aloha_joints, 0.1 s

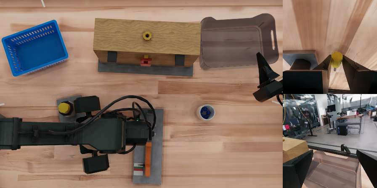R joints -18 10 0 2 43 14, 175 -304 172, 88 47 -9, 46 -88 -13, 80. L joints -2 122 85 -73 4 -10, -20 154 23, -5 35 -93, -99 -16 -1, 19. Camera 2 1 858, 11 0 -99, 0 -100 0
[-0.031, 2.136, 1.490, -1.274, 0.062, -0.177, 0.23, -0.317, 0.176, 0.000, 0.042, 0.754, 0.250, 1.00]

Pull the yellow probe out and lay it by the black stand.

[-0.032, 2.145, 1.479, -1.256, 0.060, -0.174, 0.00, -0.317, 0.176, 0.000, 0.042, 0.754, 0.250, 1.00]
